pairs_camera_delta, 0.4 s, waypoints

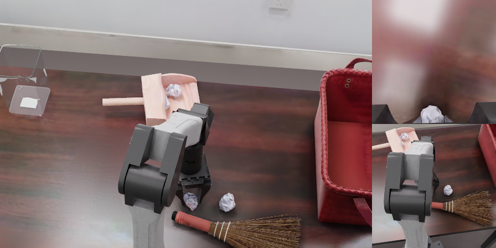R 13 182 1405, -2 60 80, 99 -11 10, 38. Camera 1196, 0 -66 -75

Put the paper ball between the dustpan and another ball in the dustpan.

position x=-1 y=+1 z=+4 rotation rx=-0.4 ry=-0.4 rz=-0.3 grip=-9
